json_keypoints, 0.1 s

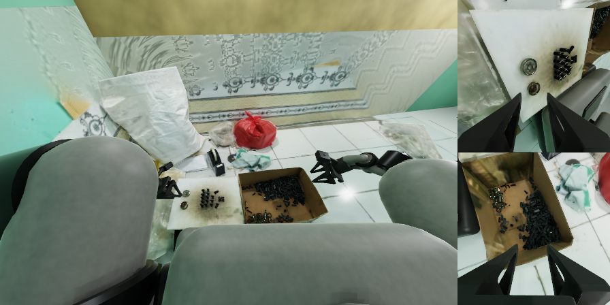R 428 -324 201, 13 56 -82, 98 -21 1, 49. L 357 275 172, -1 -56 -83, -14 -82 55, 42. Base. Camera 65 59 732, 69 -1 -72, -1 -100 0
{"right": {"points": [412.7, -391.3, 298.9, 394.4, -316.9, 200.4, 461.4, -331.5, 200.8]}, "left": {"points": [358.6, 341.7, 271.2, 352.9, 249.6, 188.6, 361.3, 300.1, 154.6]}, "base": [0.0, 0.0, 0.000]}

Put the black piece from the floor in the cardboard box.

{"right": {"points": [412.7, -391.1, 298.9, 393.5, -316.5, 200.4, 462.3, -331.5, 200.8]}, "left": {"points": [378.3, 334.1, 273.5, 364.1, 246.8, 186.6, 380.3, 298.0, 154.9]}}
